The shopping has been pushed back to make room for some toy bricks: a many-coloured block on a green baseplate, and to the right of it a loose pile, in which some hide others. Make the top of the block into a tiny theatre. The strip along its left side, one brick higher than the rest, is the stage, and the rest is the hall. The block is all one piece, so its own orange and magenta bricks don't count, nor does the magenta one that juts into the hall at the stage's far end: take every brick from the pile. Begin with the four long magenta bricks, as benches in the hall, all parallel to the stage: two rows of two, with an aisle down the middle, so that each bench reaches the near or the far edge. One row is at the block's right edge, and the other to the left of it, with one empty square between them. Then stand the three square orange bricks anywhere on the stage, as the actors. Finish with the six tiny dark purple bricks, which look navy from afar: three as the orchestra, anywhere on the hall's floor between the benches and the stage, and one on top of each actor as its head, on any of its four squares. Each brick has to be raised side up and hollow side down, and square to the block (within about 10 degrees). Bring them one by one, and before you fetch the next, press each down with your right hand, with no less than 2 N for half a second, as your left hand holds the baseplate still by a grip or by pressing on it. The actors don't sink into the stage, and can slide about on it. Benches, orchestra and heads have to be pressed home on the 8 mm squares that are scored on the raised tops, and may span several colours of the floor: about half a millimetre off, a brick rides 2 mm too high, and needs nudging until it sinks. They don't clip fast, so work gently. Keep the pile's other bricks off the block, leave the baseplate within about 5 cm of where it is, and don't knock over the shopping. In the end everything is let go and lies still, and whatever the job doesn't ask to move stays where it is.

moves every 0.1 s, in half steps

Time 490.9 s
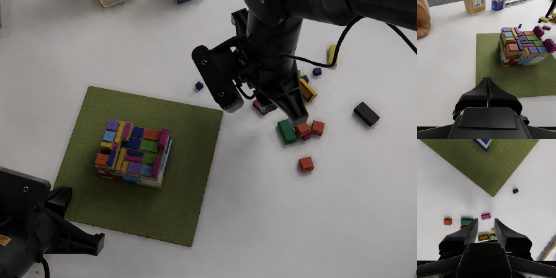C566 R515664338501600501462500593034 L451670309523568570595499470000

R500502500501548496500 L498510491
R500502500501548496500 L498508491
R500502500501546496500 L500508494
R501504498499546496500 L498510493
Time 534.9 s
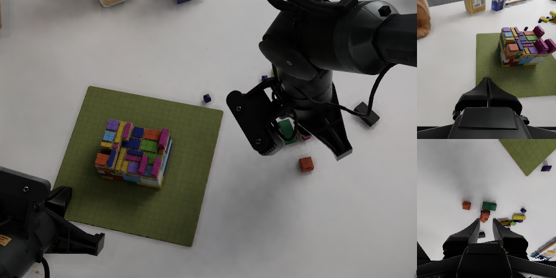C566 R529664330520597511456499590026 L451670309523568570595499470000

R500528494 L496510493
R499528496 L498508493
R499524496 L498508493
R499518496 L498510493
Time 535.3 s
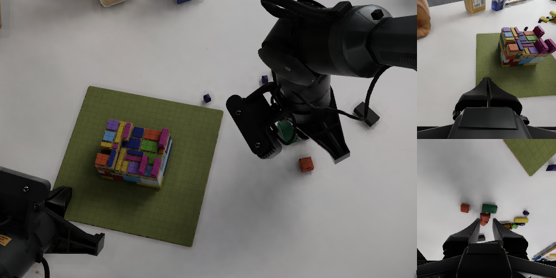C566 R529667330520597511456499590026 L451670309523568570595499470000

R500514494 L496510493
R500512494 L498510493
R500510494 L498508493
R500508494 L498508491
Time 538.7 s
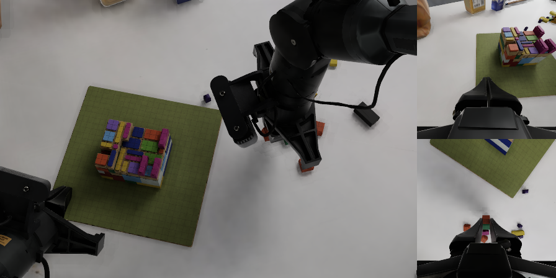C566 R517666326494600499470499595014 L451670309523568570595499470000

R479528502495510517500 L498508493
R489524503497506510500 L498510491
R495512503498502506500 L498510491
R499504504 L498508493
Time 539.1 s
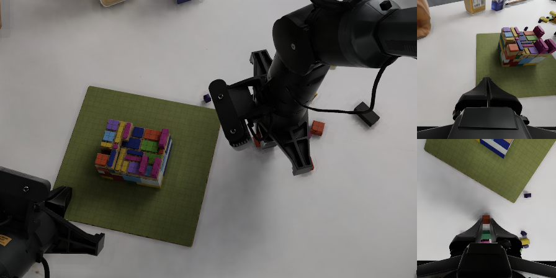C566 R515670326489599497472499596014 L451670309523568570595499470000

L498510493
R499498504 L498510493
R499498504499504502514 L498508493
R499498504499504502508 L496510493
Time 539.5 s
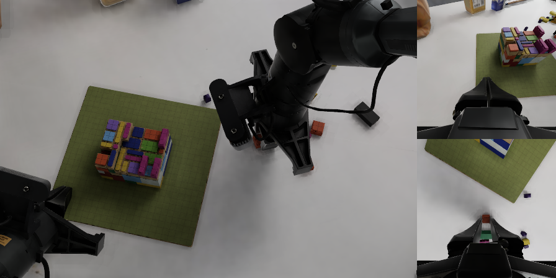C566 R515670326489599497472500596021 L451670309523568570595499470000

L496510493
L498508493
L500508492
L498510491
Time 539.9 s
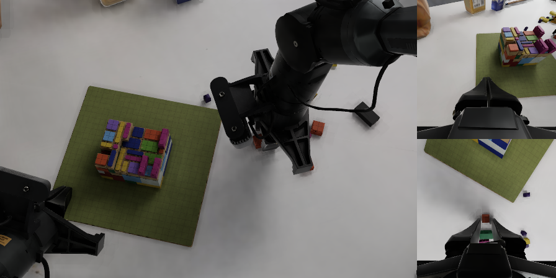C566 R515670326488599497473500596023 L451670309523568570595499470000

L498510493
L498508493
L498508493
R500488500 L496510493
R502476501 L496510493
R516460502503492490512 L498510493
R530448504507484483512 L498508491
R546456506508482477507 L498508491
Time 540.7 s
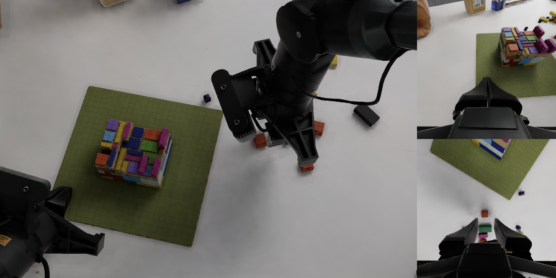C566 R517665327492600499470499595034 L451670309523568570595499470000

R552470506506482479500 L498510491
R548482505505486483500 L498510493
R542486505504488485500 L498508493
R532488503503490488500 L498508493
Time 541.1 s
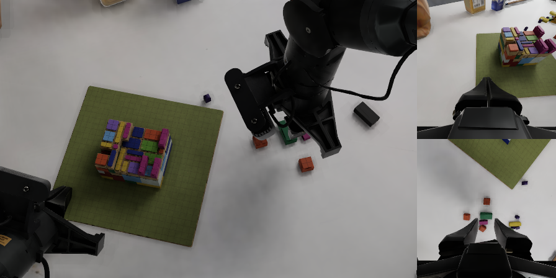C566 R523662329500600501464498593034 L451670309523568570595499470000

R529496500503492490500 L498510491
R525502499503492490500 L498510491
R525508499503492490500 L498508493
R523508500505492491500 L498508493
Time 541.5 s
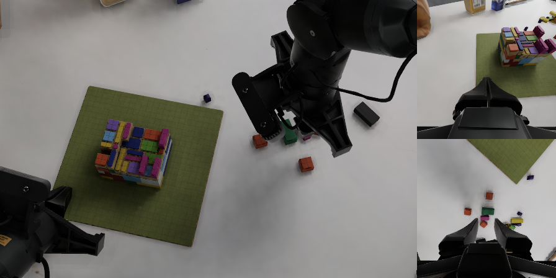C566 R527663329504600502461499592034 L451670309523568570595499470000

R522510502505492491500 L498510493
R520508501505492491500 L498510493
R514506502504494495500 L498508493
R508504500 L498508493
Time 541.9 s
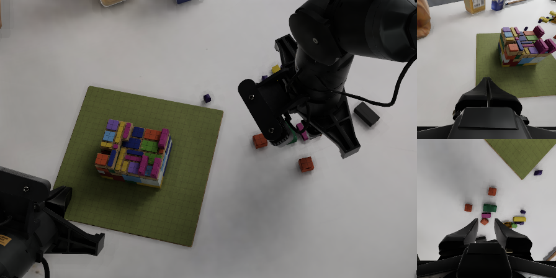C566 R529664329506600504458499591034 L451670309523568570595499470000

R506502500 L498510493
R506502500 L498510493
R506502500 L498508493
R504500499 L498508493
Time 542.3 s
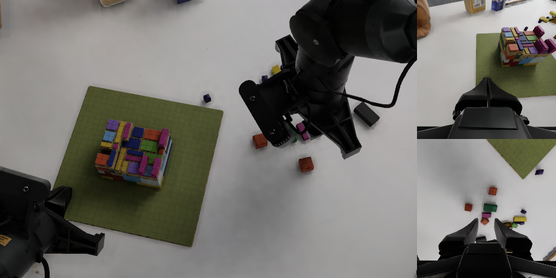C566 R529664329507600504457499590034 L451670309523568570595499470000

L496510493
L496510493
L498510493
L498508491
L498508493
L498510493
L498510491
R500500500498516499500 L498510491
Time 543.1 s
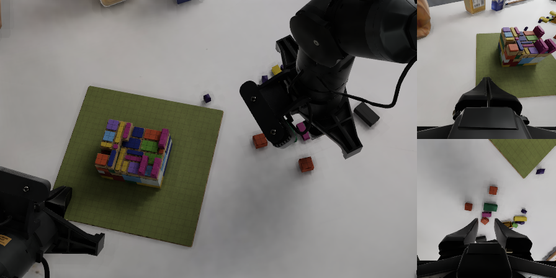C566 R530664329507600504458499591034 L451670309523568570595499470000

R501500498498532499500 L498508493
R500500500498544499500 L496508493
R498500499498550499500 L496510493
R498500499498550499500 L498510493
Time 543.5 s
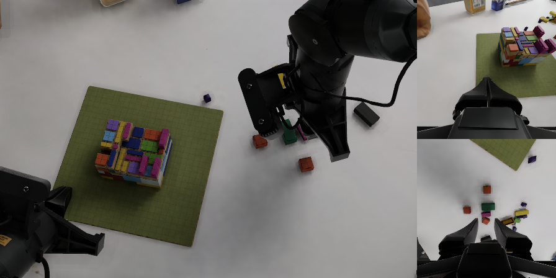C566 R529664329508600503479498598034 L451670309523568570595499470000

R498500499498550499500 L498508491
R498500499498550499500 L498508491
R498500499498550499500 L498510493
R498500499498550499500 L498510493
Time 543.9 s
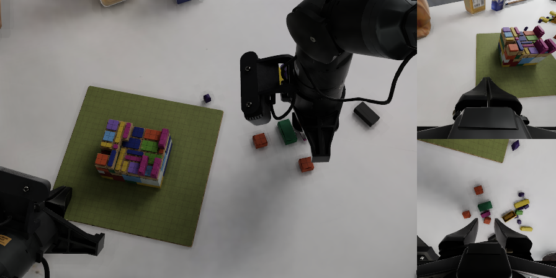C566 R529664329509600502502498600034 L451670309523568570595499470000

R498500499496552499500 L498508493
R498500499496552501500 L498508491
R499500502496552501500 L498510491
R498498499498552501500 L498510491
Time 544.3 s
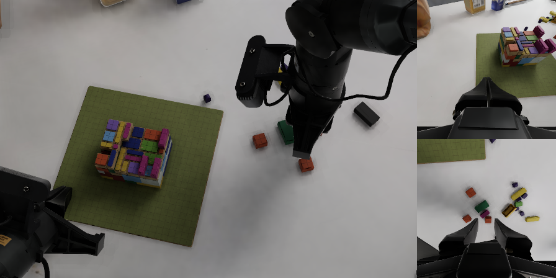C566 R530664329510600499532498595034 L451670309523568570595499470000

R498498499498552501500 L498508493
R496500499498552501500 L498508493
R496498501498552501500 L498510493
R496498501498552501500 L498510493
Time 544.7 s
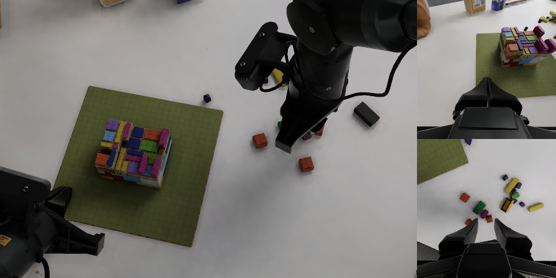C566 R529664329509600497556498583034 L451670309523568570595499470000

R498498499496552501500 L498508493
R498500499496552501500 L498508493
R498500499496552501500 L498510493
R496500499498552501500 L496510493
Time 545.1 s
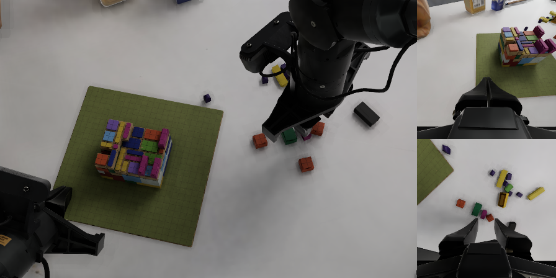C566 R529664329508600494576498564034 L451670309523568570595499470000

R496500499498552501500 L496508493
R496500501498552501500 L498508493
R496498501498552501500 L498510491
R496498501498552501500 L498510491
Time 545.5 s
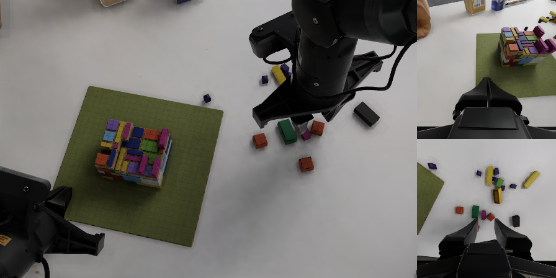C566 R529664329506600493591498541034 L451670309523568570595499470000

R496498501498552501500 L498510493
R496500501498552501500 L498508493
R496500501497552503500 L498508493
R496498501497552503500 L498510493
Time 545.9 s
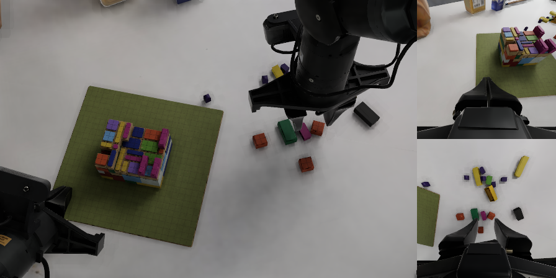C566 R529664329504600492598498518034 L451670309523568570595499470000

R498498501499552504500 L498510493
R498498501499552502500 L498508493
R496500501499552502500 L498508493
R496498501499552502500 L498510493
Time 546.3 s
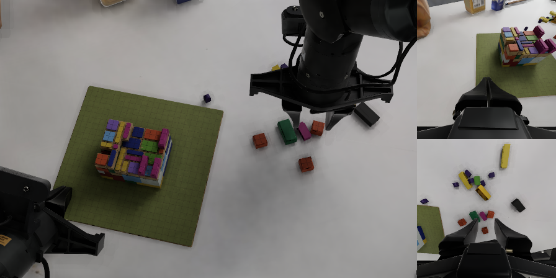C566 R529664329502600490599497488034 L451670309523568570595499470000

R496498499499552504500 L498510493
R498498501499552504500 L498508493
R498498501501552504500 L498508493
R495498503501552502500 L498510493
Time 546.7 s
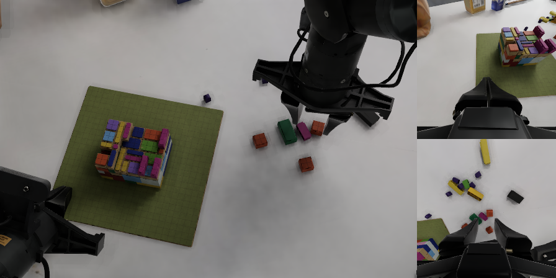C566 R529664329499600490592497461034 L451670309523568570595499470000

R495498503501552502500 L498510493
R495498503501550502500 L498508493
R496498501501550504500 L498508493
R496498501499552504500 L498510493
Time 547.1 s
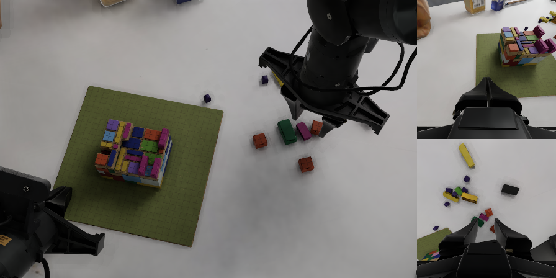C566 R529664329497600492579497438034 L451670309523568570595499470000

R498498501499552504500 L498510493
R498498501501552502500 L498508493
R498500501501552502500 L498508493
R496500501501550502500 L498510493
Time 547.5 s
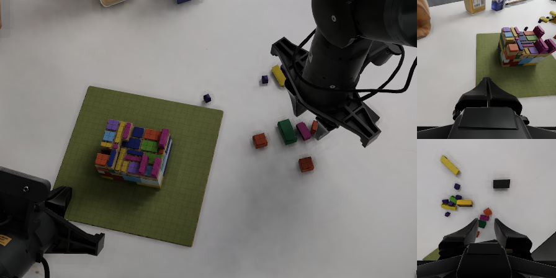C566 R529664329495600494558498419034 L451670309523568570595499470000

R494502500501548502500 L498510493
R494500500501532502500 L498508493
R494500500499518502500 L496508493
R494498500499506502500 L496510493
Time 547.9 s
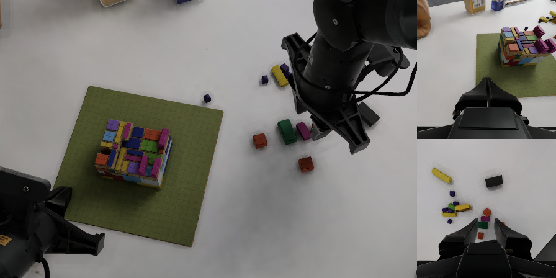C566 R529664330494600495543498410034 L451670309523568570595499470000

R494498500 L498510493
R494498500 L498508491
R494498500 L498508491
R496498501 L498510493
R496498501 L498510493
L498508493
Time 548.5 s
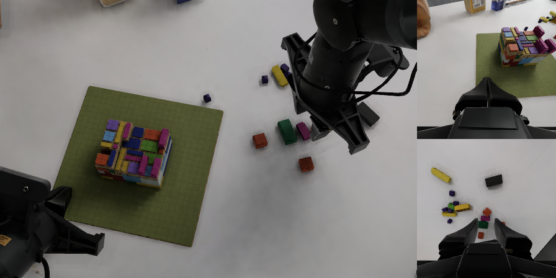C566 R529664330494600495543498410034 L451670309523568570595499470000

L498508493
L498510493
L498510491
L498508493
L498508493
R500512500500502500500 L498510493
R498520499 L498510493
R498526499 L498508493
R501526496 L498508493
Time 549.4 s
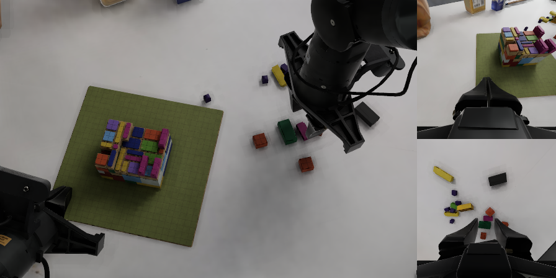C566 R528666331493600497542500409034 L451670309523568570595499470000

R504526493 L498510493
R507526491 L498510493
R507528491 L498508493
R507528491 L498508493
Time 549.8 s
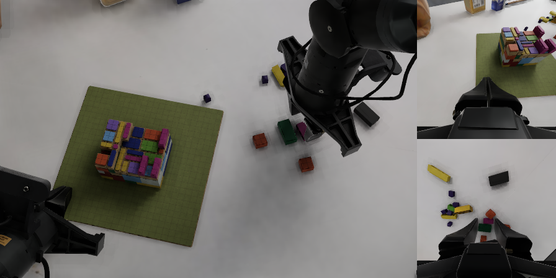C566 R528668331493600497542500409034 L451670309523568570595499470000

R505524491 L498510493
R505518491 L498510493
R507514491 L498508493
R507512491 L496508493
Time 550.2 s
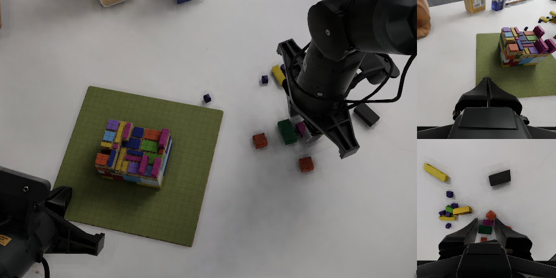C566 R528670331492600497542500409034 L451670309523568570595499470000

R507510491 L496510493
R507510491 L498510493
R507510491 L498508491
R507508491498500499482 L498508491
R504506495498500499482 L498510493
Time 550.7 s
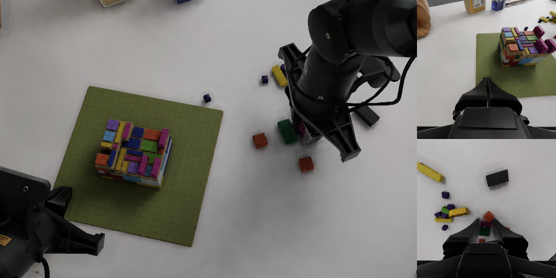C566 R528671330493600496542499409024 L451670309523568570595499470000

R501502498500500500490 L498510493
R500502500500500500494 L498508491
R502502501500500500494 L498508491
R500502500500500500494 L498510493
R500500500500500500504 L496510493
L496510493
L498510493
L498508491
L498508491
L498510491
L498510493
L498508493
L498508493
L498510491
L498510493
L498508493
L496508493
R502474499 L498510493
R502446499 L498510493
R502450501 L498510491
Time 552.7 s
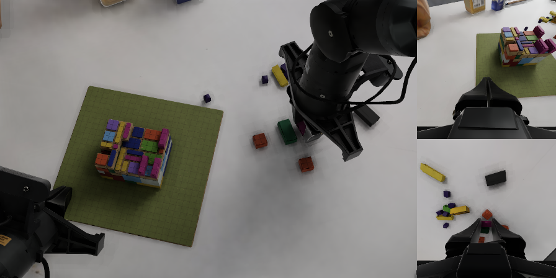C566 R528669330493600496542499409022 L451670309523568570595499470000

R499462502 L498508493
R485476523511490505500 L498508493
R472478542522480510500 L498510493
R462474556534472513500 L498510493
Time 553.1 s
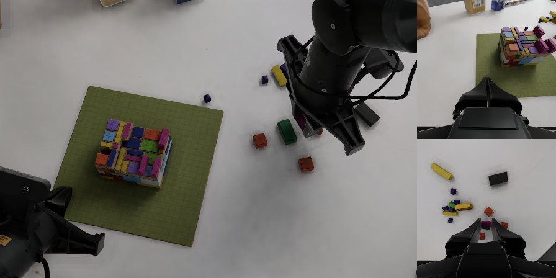C566 R527666331491600499546503411022 L451670309523568570595499470000

R455470564539468515500 L498508493
R451466565539466515500 L498508493
R454464562540464513500 L498510493
R452462561540464511500 L498510493
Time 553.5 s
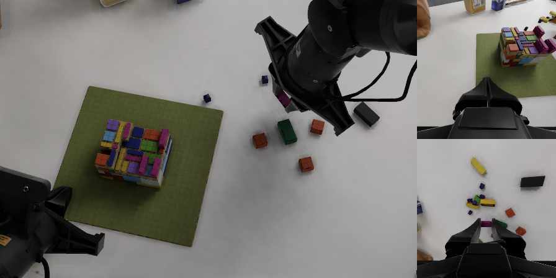C566 R521664339483598513558520421022 L451670309523568570595499470000

R450458561542464512500 L498508493
R451458559543464510500 L498508493
R451456559543464508500 L496510493
R452454555543466508500 L496510493
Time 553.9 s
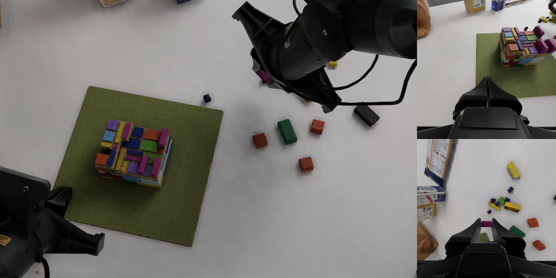C566 R515661346475593527569537438022 L451670309523568570595499470000

R450454555544466506500 L498510493
R450454553545466504500 L498508491
R451456549545466502500 L498508491
R450460546543466501500 L498510491
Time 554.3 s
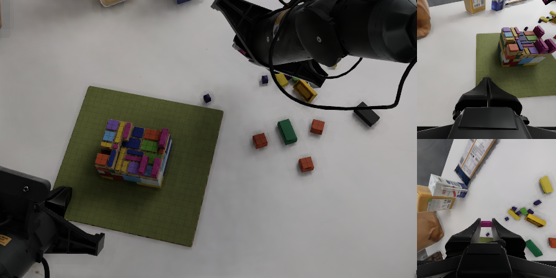C566 R508656353467585541577550460022 L451670309523568570595499470000

R450460546544466500500 L498510493
R451462543544466500500 L498508493
R451462543546466498500 L498508493
R450464540547468496500 L498510493
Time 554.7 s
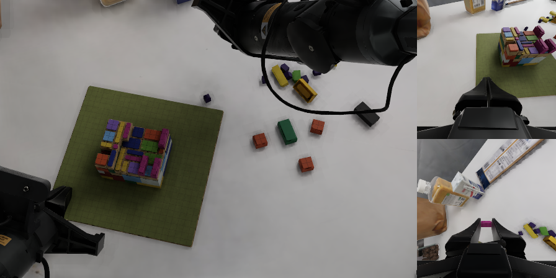C566 R501653360458574552583555488022 L451670309523568570595499470000

R451466536547468494500 L498510493
R453470535547472494500 L498508493
R455472535547472496500 L498508493
R456476531547472494500 L498510493
